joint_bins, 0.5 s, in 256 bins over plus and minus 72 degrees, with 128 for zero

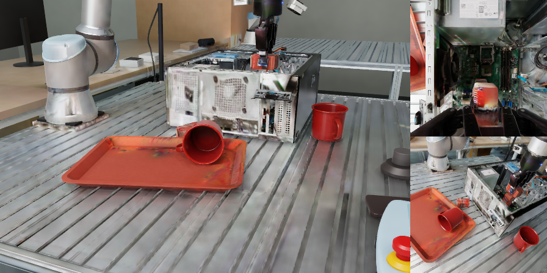R joints 93 -81 100 -111 -90 4, 536 162 189, 0 0 -100, 0 100 0, 38. Camera 796 -886 352, -36 87 -34, 92 38 0

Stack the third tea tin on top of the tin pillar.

128 128 128 127 128 128 1
